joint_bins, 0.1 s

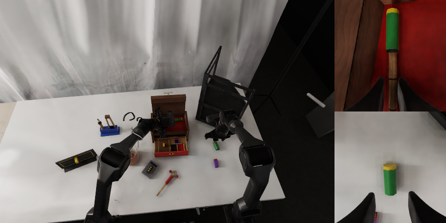R joints 6 105 -72 1 60 -7, 346 -272 79, 0 0 -100, 18 -98 0, 39. L joints -32 123 -90 -21 21 76, 474 -6 83, 49 -41 -77, -86 -12 -49, 18. Camera -121 25 1057, 56 -4 -82, -9 -100 -1

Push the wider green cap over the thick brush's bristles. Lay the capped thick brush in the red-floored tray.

128 128 128 128 128 128 103 128 126 129 130 129 126 48
